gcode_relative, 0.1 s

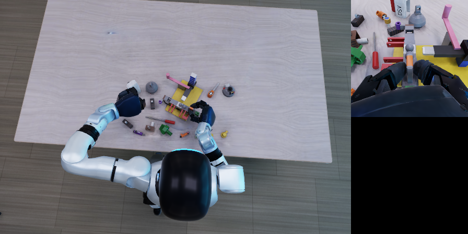R 285 -35 68, 38 78 -51, 90 -44 -1, 8, tips -15 84 124, -14 98 123, -51 51 53. L 295 213 187, 71 17 -68, 4 -98 -20, 25, tips 2 66 126, 3 98 131, 43 43 56. Camera 31 27 996, 23 1 -97, 3 -100 0

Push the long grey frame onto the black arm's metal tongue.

T1 G91 G1 X-0.1 Y0.2 Z0.5 A0.0 B0.0 C0.0 S0.0
T2 G91 G1 X0.0 Y0.0 Z0.0 A0.0 B0.0 C0.0 S32.0
